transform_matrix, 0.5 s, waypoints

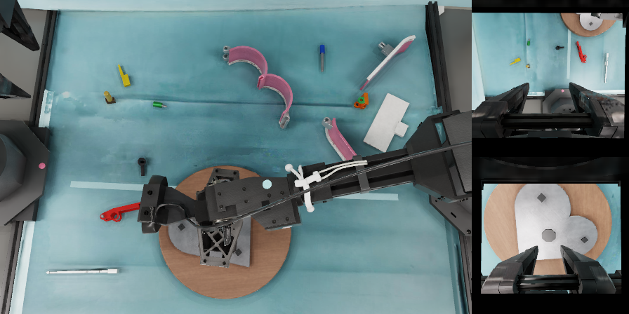R -95 33 72, 0 -1 -100, 100 -9 0, 37. L 67 289 319, 0 -42 -91, -100 1 -1, 65. Camera -184 37 815, 27 -3 -96, 2 -100 4
right matrix: 0.094 0.996 -0.004 -0.095 0.996 -0.094 -0.010 0.033 -0.010 -0.003 -1.000 0.072; gripper: 0.037
left matrix: -0.016 -1.000 0.001 0.067 -0.908 0.014 -0.418 0.289 0.418 -0.007 -0.908 0.319; gripper: 0.065

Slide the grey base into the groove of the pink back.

right matrix: 0.107 0.994 -0.004 -0.097 0.994 -0.107 0.008 0.038 0.008 -0.005 -1.000 0.077
left matrix: -0.017 -1.000 0.001 0.066 -0.908 0.015 -0.418 0.289 0.418 -0.008 -0.909 0.319
